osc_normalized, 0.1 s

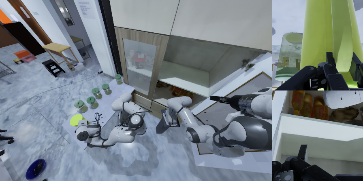R -164 -380 660, 62 -16 -76, 25 97 0, 89. L -208 738 199, 41 60 -69, -82 57 0, 25. Camera -454 136 1104, 63 2 -78, 2 -100 -1

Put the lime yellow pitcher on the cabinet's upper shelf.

[0.000, 0.000, 0.000, 0.000, 0.000, 0.000, -1.00, 0.008, -0.003, 0.055, 0.002, -0.003, -0.002, 1.00]
